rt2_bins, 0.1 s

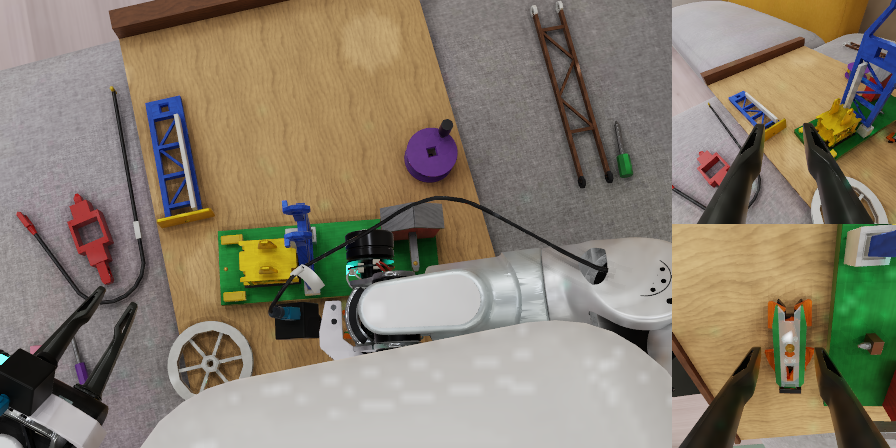R 201 -29 49, 0 1 -100, 99 -16 0, 35. L 252 195 162, 76 -58 -29, -61 -80 0, 25. Camera 163 17 781, 19 -4 -98, -20 -98 0

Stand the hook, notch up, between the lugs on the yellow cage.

0 128 128 127 128 128 128 13 128 128 128 128 128 128 85
